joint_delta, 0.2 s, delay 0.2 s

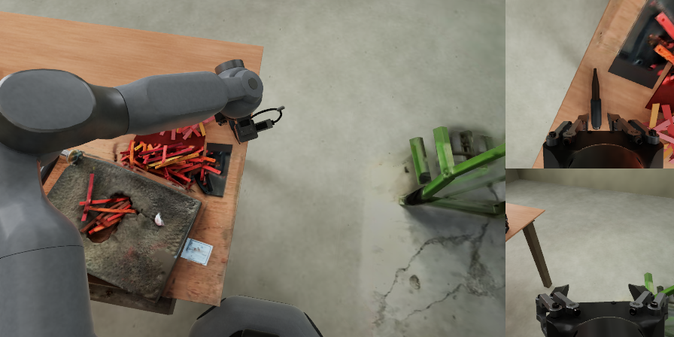R joints -132 51 108 122 51 -34 -54, 294 -448 247, 75 30 -59, 37 -93 0, 90. L joints 144 66 -81 -75 9 -3 52, 621 180 20, 29 16 -94, -48 88 1, 29. Camera 161 41 876, 36 6 -93, 16 -99 0

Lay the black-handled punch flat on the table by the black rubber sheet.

L420468483436475489554532
